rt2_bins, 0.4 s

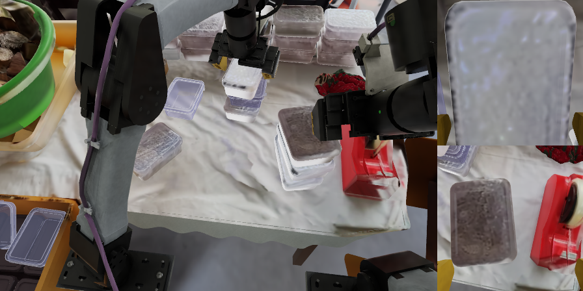R 228 -170 219, 56 10 -82, 17 -98 -1, 93. L 439 18 138, 28 -6 -96, -22 -98 0, 92. Camera -85 -8 566, 57 12 -81, 12 -99 -5

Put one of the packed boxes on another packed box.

0 128 128 128 128 128 128 0 130 126 122 128 128 128 0
